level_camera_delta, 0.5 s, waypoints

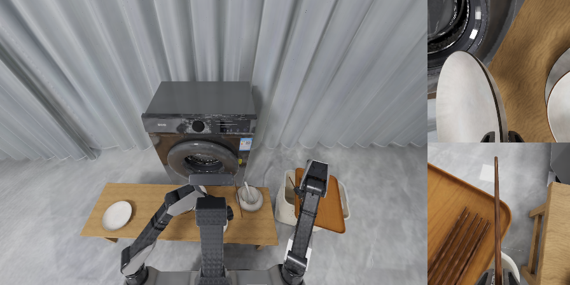R 459 919 384, -5 98 -18, -98 -8 -18, 3. L -103 947 347, -41 71 57, 45 70 -55, 7. Camera 1393, -2 75 66, 100 3 0

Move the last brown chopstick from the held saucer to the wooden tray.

R581548518500538493497 L429502527498476502493
